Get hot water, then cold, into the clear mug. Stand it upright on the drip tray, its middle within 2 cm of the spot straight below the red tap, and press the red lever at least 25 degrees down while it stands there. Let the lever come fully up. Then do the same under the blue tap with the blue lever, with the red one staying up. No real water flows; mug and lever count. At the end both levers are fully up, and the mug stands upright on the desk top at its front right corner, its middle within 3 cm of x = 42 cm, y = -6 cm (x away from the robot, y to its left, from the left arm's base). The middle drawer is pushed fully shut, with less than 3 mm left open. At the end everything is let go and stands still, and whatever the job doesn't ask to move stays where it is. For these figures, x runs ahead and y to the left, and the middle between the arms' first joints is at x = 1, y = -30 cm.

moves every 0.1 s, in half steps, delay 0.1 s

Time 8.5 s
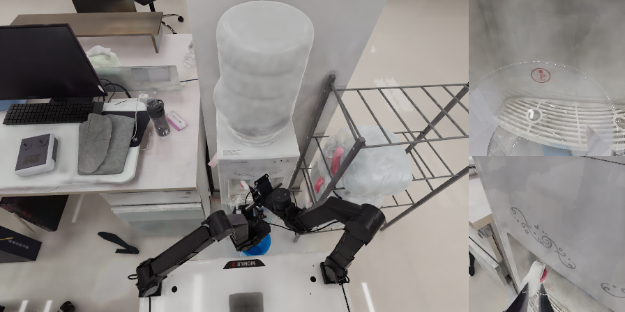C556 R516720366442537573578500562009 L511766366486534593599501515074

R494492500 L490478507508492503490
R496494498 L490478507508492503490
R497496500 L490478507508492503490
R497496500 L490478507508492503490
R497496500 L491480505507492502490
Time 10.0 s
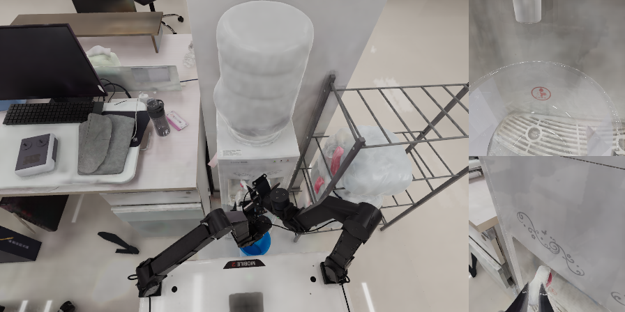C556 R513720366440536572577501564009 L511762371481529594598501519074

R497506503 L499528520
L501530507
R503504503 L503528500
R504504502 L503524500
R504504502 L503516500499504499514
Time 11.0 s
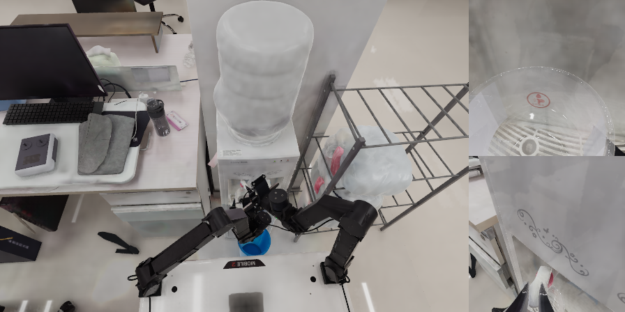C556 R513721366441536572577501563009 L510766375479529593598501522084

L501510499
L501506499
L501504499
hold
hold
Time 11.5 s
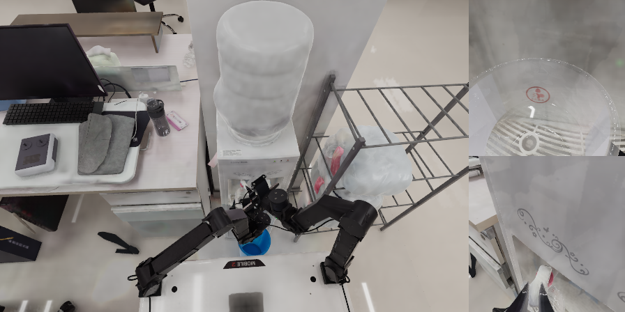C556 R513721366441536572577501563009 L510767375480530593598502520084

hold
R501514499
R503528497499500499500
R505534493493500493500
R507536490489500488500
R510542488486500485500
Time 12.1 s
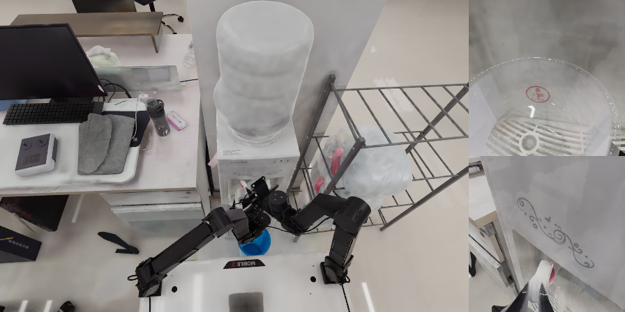C556 R513724366441536572577501563009 L510768375480530593598502520084

R513548485484500482500
R516556482482500481500
R519562480481498479500
R521566478480498478500
R524572476477498475500
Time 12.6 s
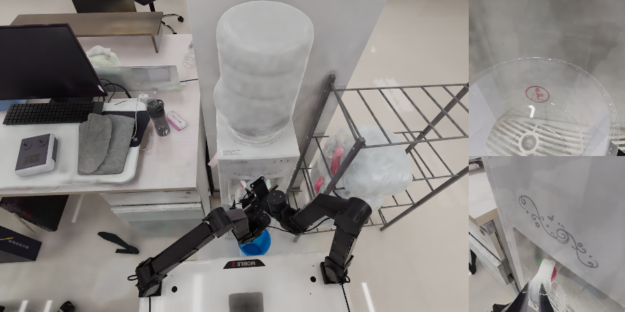C556 R512724366441538572577500563010 L510768375480530593598502520084

R524570476478498476500
R524566476480498478500
R522560477481498479500
R521558478482498481500
R519556480484498482500
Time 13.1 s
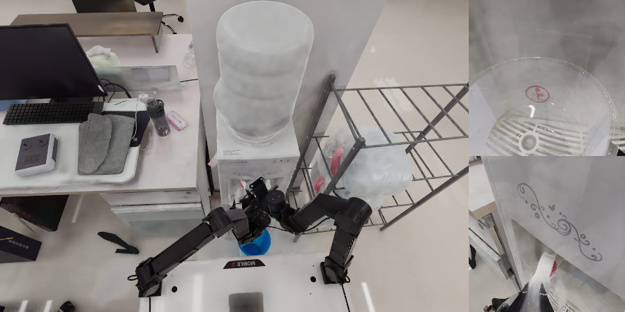C556 R513727365442541570577500563009 L510768375480530593598502520084

R519552480484500482500
R518550481485500484500
R519548482485500484500
R519546482485498487500
R518546481485498487500
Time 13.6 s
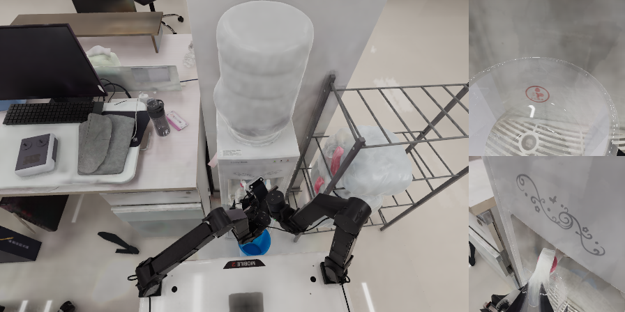C556 R513728365443543570577499563009 L510768375480530593598502520084

R515546481485498487500
R515544484486498485500
R515544484486498485500
R515542484486498485500
R515542484488498487500
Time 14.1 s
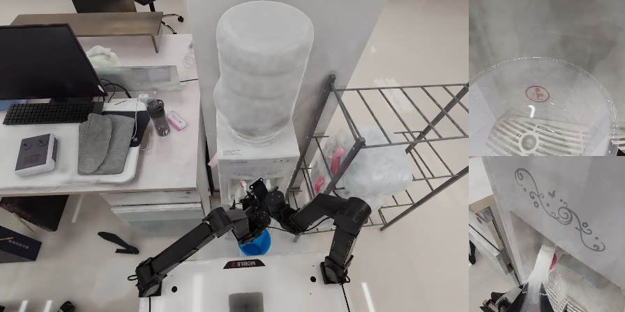C556 R514729364443544570577499563009 L510768375480530593598502520084

R515540484488498487500
R515540484488498487500
R515540484488498487500
R515540484488498487500 L499506501
R515540484488498487500 L500514500
R516546482485498484500 L500510500
R518554481481498482500
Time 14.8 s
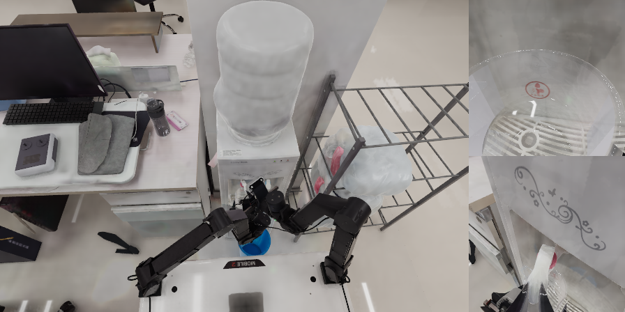C556 R514729364443544570577499563009 L510769375480530593598503520084

R518552481482498484500 L500496503
R518550481484498482500
R516550479484498482500
R518550481485498484500
R518550481485498484500
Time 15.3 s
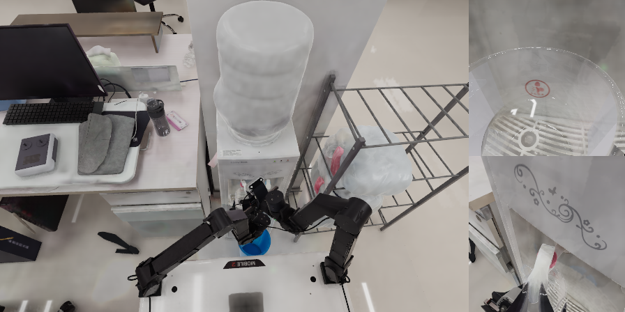C556 R514729364444545569577499563009 L510769375480530593598502520084

R518550481485498484500
R518550481485498484500
R518550481485498484500
R518550481482498484500
R512528489492498491500 L500500500500500500478
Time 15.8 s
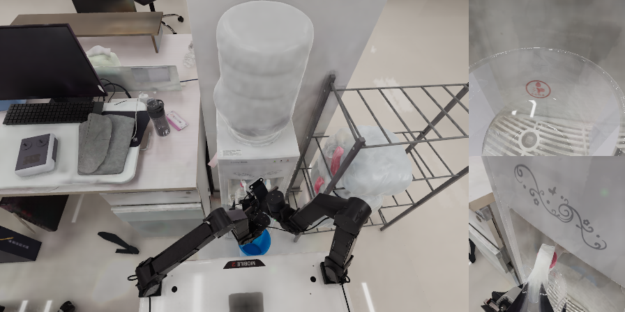C556 R514729364444545569577499563009 L510769375480530593598502520084

R507508496499498499500 L503500500500500500478
R500486500507500507500 L501500501500500500488
R494466505512500513500 L500500500500500500489
R501454507511502509500 L500500500500500500489
R510456502506502503500
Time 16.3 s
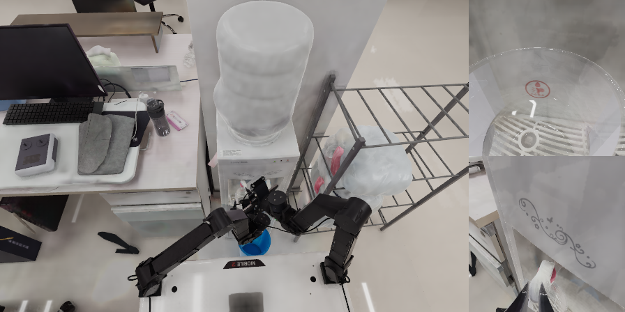C556 R513724365441536572577501563009 L510769375481530593598502520074

R534460507504514502500
R558480507500526500500
R575498507497536497500 L506486497
R578502508499538499500 L509472495
R569510507500532500500 L537474496500510500490
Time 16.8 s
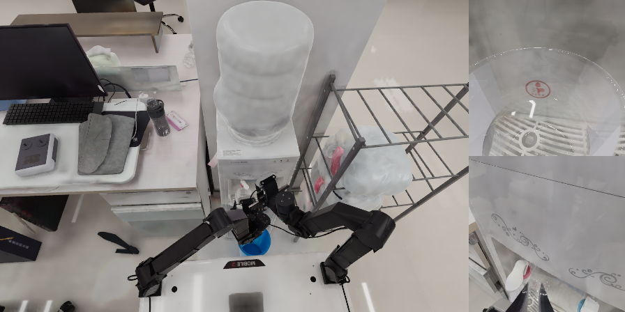C556 R522717366451534580585500552009 L510769375480530593598502520074

R561514507500522500500 L564480498501520499490
R538510506501512501500 L584490499500528500490
R521508505 L588498501500530500490
R508504503 L578506499501528501490
L568508500501526501490
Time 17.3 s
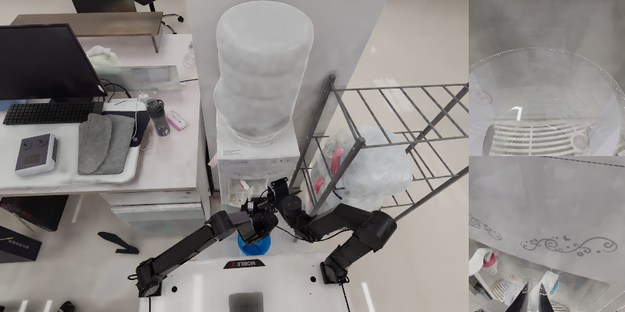C556 R534720367465534587593500537009 L525766375495531595600502504074

L545510502500516500490
L525514504500508500490
L510516502
L504516502
L504508502501500499514
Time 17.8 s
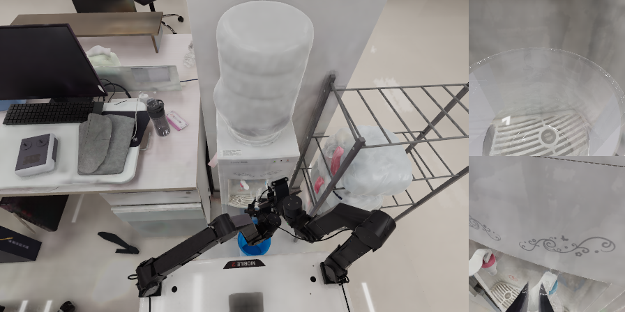C556 R535720367465534587593500537009 L534769375506531595600502492074

L501504501500500500511
L500504500500500500507
hold
hold
L499504499
hold
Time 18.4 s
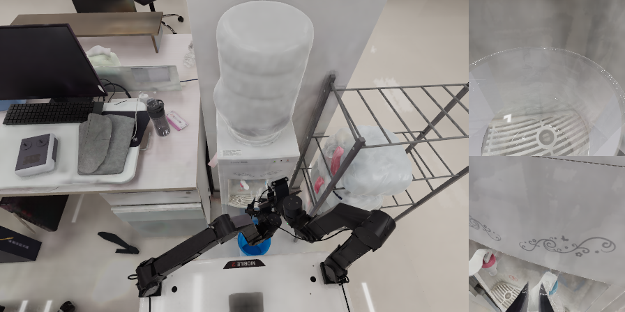C556 R534720367465534587593500537009 L535770376506531595600502493083

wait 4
R501512501
R503526500
R505532493493498495500
R505532490489498491500
R508536488486498488500
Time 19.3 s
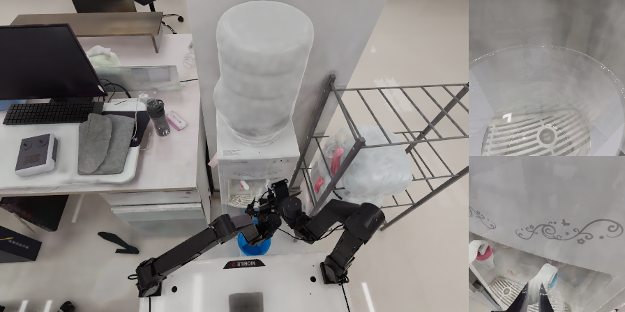C556 R535724367465535587593500538009 L535770376506531595600502493083

R509542483484498485500
R512550481482498484500
R515556478480498481500
R515560475477498481500
R518560475478500479500
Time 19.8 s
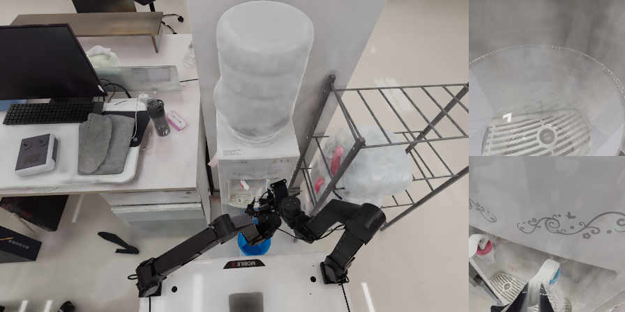C556 R535725366465539585592499539009 L535770376506531595600502493083

R522562474477500478500
R525566471476500476500
R524562473478500479500
R522560474480500481500
R521554475481500482500
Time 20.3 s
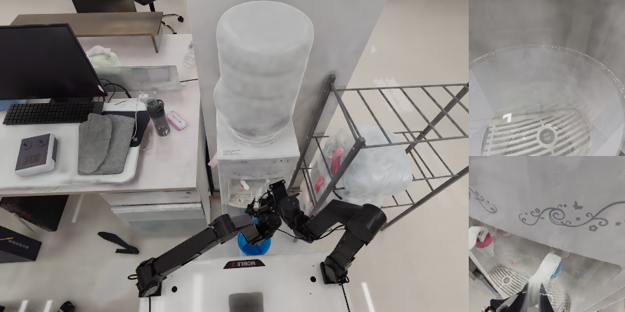C556 R535727366466542584592497539009 L535770376506531595600502493083

R521548478482500484500
R519544480484502485500
R518544481484500485500
R519544482484500485500
R518544481484500485500
R513524488490500493500 L500500500500500500478
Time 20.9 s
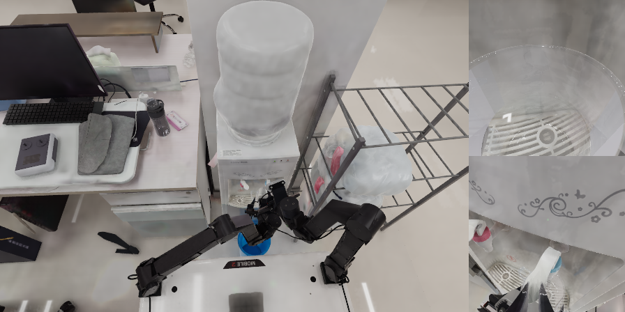C556 R535729365466544583592496539009 L535770376506531595600502493083

R509506498499500499500 L500500500500500500478
R503486503505502506500 L500500500500500500488
R498468507512502510500 L500500500500500500489
R498460504510502507500 L500500500500500500489
R499460499504500504500
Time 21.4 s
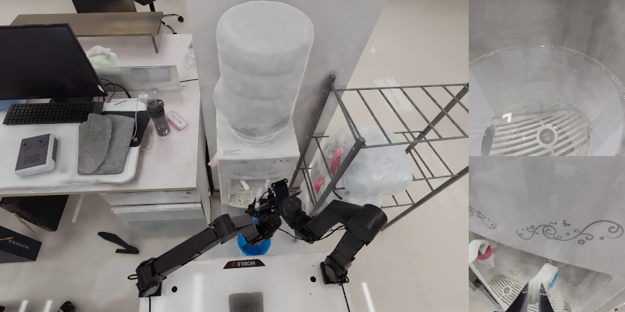C556 R535724367465536586593500538009 L535770376506531595600502493074

R516450494503500503540
R535454484500502500540
R549468477496500496540 L496486496
R554478473495498494540 L493470490
R539492478495498494532 L470466485500492500490
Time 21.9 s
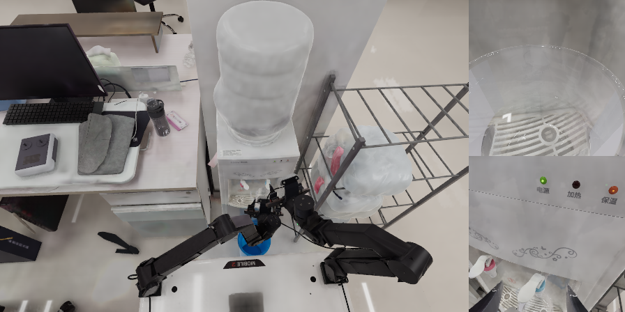C556 R542710364464531588593502537064 L534770375506531595600503492074

R523502484495498494515 L450462484503482497490
R509506492496498496500 L419470480503470497490
R502504496 L402474476504464496490
R500504497 L397478470504462496490
L397480467503464494490
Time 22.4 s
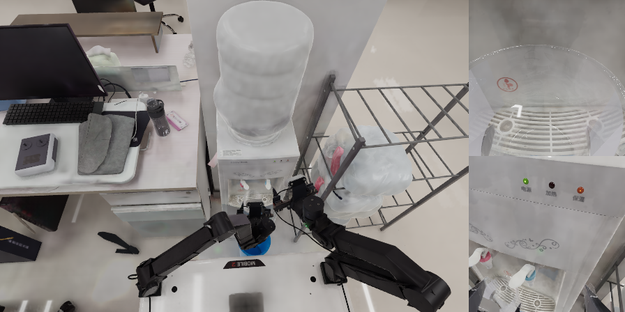C556 R546709362464533587593501538087 L517765368490531594599504509074

L401466466503468497490
L402454468503472497490
L413426477504482496490
L423406487504490499490
L429394497506496497490
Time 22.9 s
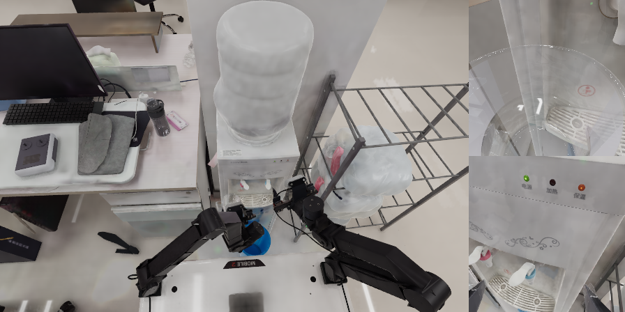C556 R546709361464534587593500538087 L495755361474532591596503527074

L429396500
L429402505503506500490
L430404510501510501490
L428412520501512501490
L425420528501516501490
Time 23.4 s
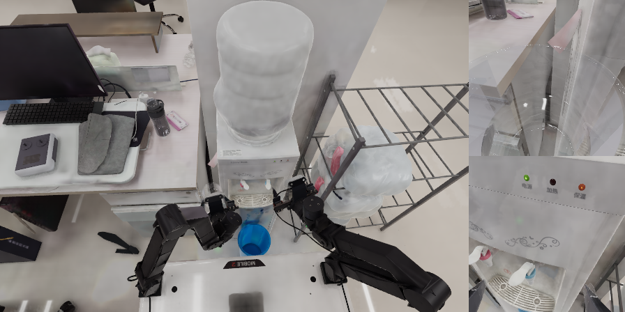C556 R546710361464534587593500538087 L477731361476530592597501525074

L420444546500518503490
L420462560500520503490
L422486572500522503490
L426498576503522500490
L436502572503520500490
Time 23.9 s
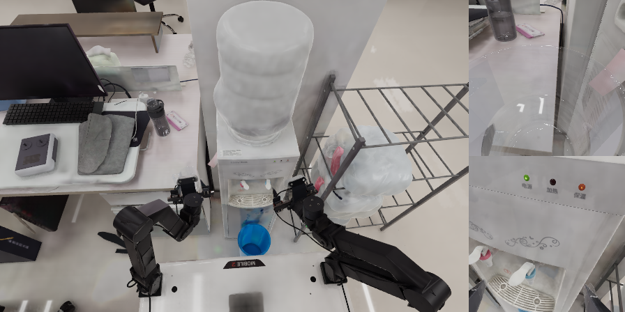C556 R546710361464534587593500538087 L454722374485532594599501515074

L443500568503520500490
L467502550504516499490
L485508530504512499490
L499510517504508499490
L500508511506504500490
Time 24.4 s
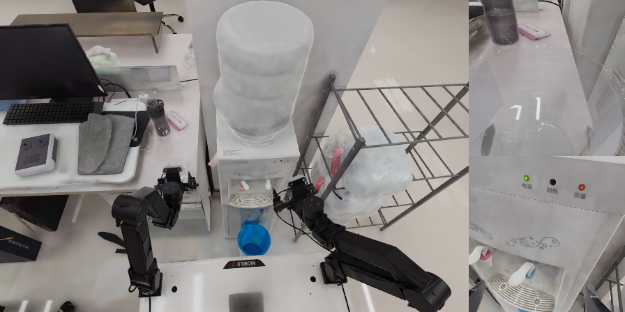C556 R546710361464534587593500538087 L443726385493533594600501507074

L502506509506504500490
L502504509
L503504506501502499515
L501502501500502500515
L503502500499502499510
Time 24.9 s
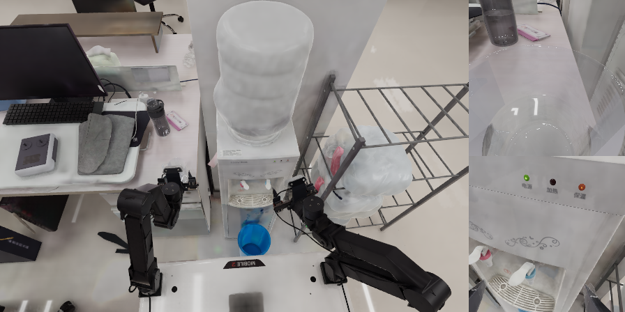C556 R546710361464534587593500538087 L443728386494531595600501506081

hold
hold
hold
hold
hold
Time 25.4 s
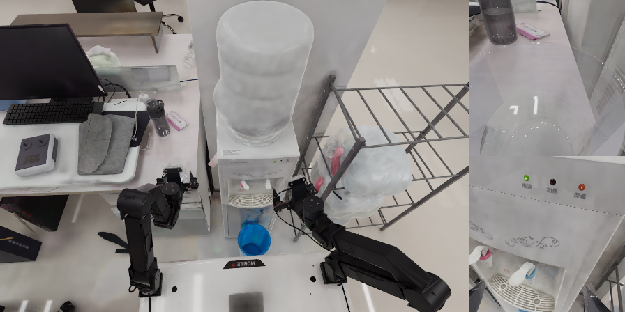C556 R546710361464534587593500538087 L443728386494531595600501506086

hold
hold
L501494480
L502488460
L503476435
L502468419
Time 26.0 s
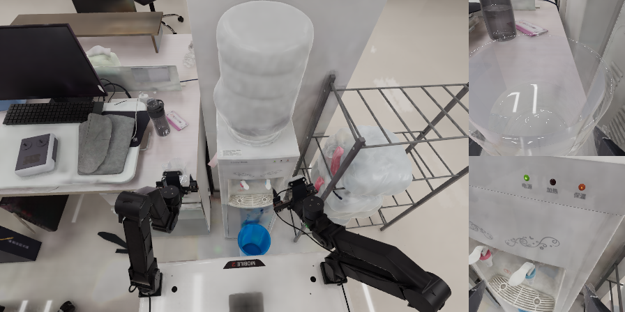C556 R546710361464534587593500538087 L444728380496533594600501504086

L479488424500498500460
L455512433494498500460
L431538455487498501460
L420552473484502501460
L420566478483504499460
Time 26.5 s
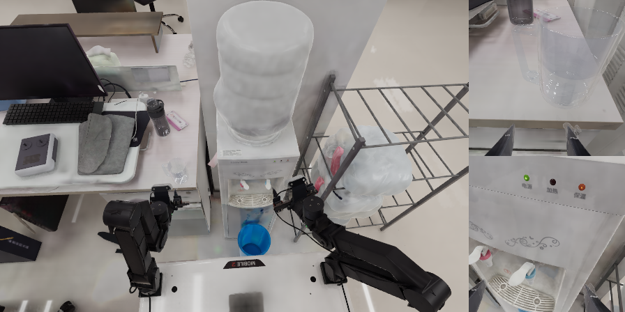C556 R546710361464534587593500538087 L433730365493539592600500507033

L420568478483506499476
L424568483487508501500
L426572484489508502500
L430576489491508502500
L431580490494506503500
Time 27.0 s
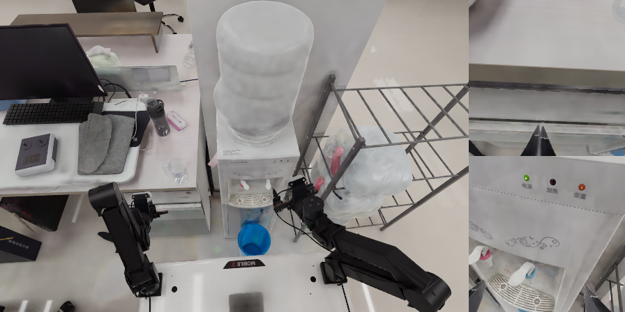C556 R546710361464534587593500538087 L411748360494551586600499508000

L435584492497506503500
L438586495499506501500
L439588496499506501500
L442590493500506500500
L444594492499506499500
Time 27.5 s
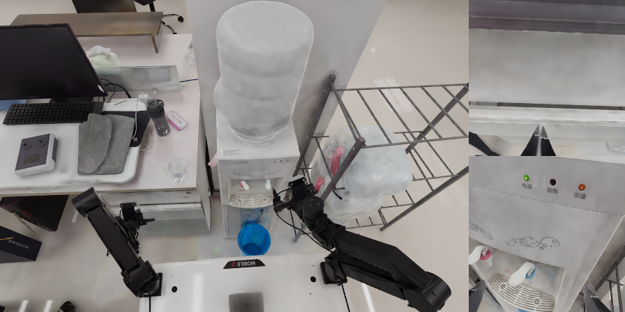C556 R546710361464534587593500538087 L395767360494552585600499508000

L447592492499506499500
L463588496500506500500
L477584499501506499500
L491568508504504499500
L497554514506504497500
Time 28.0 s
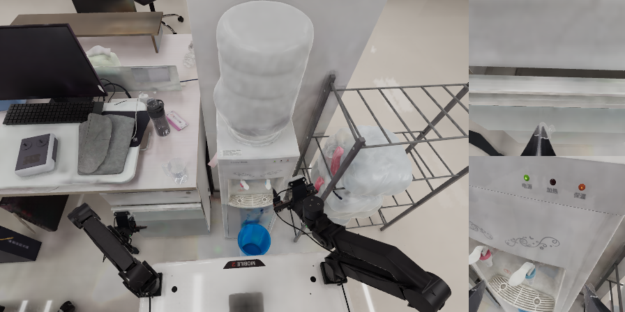C556 R546710361464534587593500538087 L381789360494551586600500507000

L502530523506504497500
L507510531
L510502532
L507504526500500497500
L503504524
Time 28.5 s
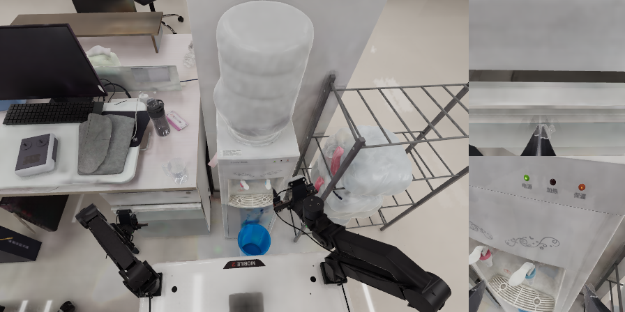C556 R546710361464534587593500538087 L379795366496547588600500505000

L504504528
L502502526501500501500
L502498523503500503500
L501494521504500504500
L500490524505500506500
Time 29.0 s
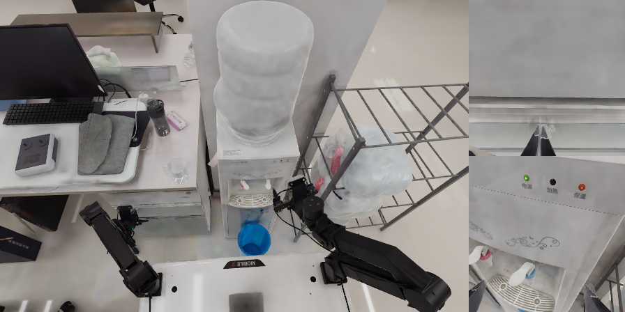C556 R546710361464534587593500538087 L379795371496546588600499505000

L499492523504500507500
L499492523504500507500
L501492521504502507500
L501492521504502507500
L501492521504502507500
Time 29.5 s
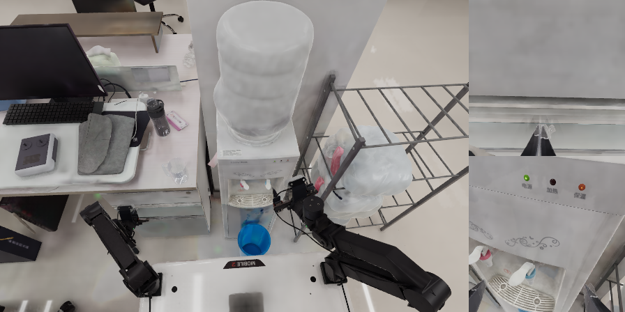C556 R546710361464534587593500538087 L379795371495546589600499506000

L499492523504502507500
L499492523504502507500
L501492521504502507500
L501488501503502503500
L501484480501502501500
L505480455499502499540
L506478435496502498540
L508482444494504500540
L509484459494506503540
L508492479497504503540
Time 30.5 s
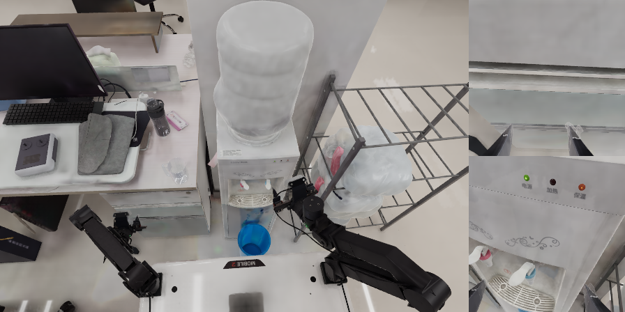C556 R546710361464534587593500538087 L379791360495549587600498507052

L509498492499504501527
L507498499500504500511
L507498499
L507498499
L507500499
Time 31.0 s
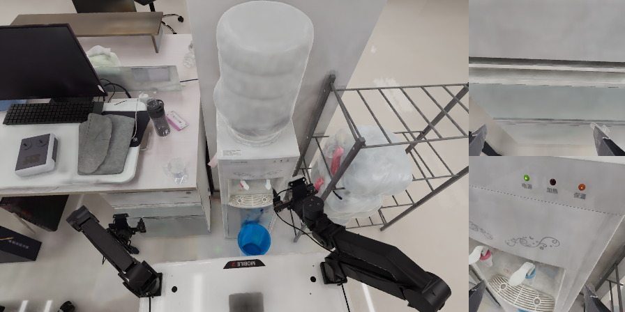C556 R546710361464534587593500538087 L380790358495550587600499506086

L506500500
hold
hold
hold
hold
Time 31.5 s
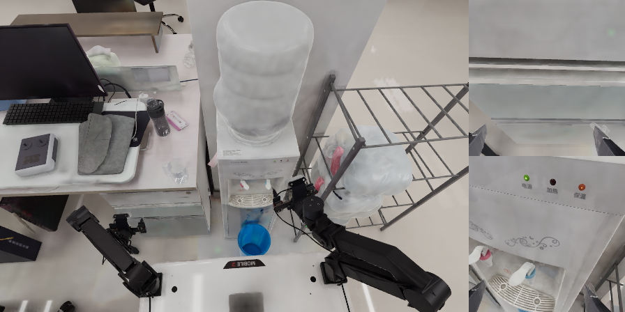C556 R546710361464534587593500538087 L380790358496550587600499505086

hold
hold
hold
hold
hold
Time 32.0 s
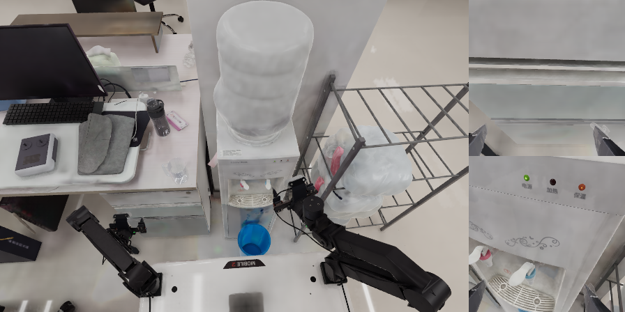C556 R546710361464534587593500538087 L380790358496550587600499505086

hold
hold
hold
hold
hold
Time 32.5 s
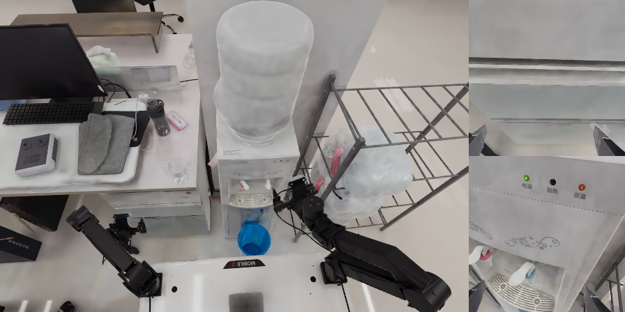C556 R546710361464534587593500538087 L380790358496550587600499505086

done
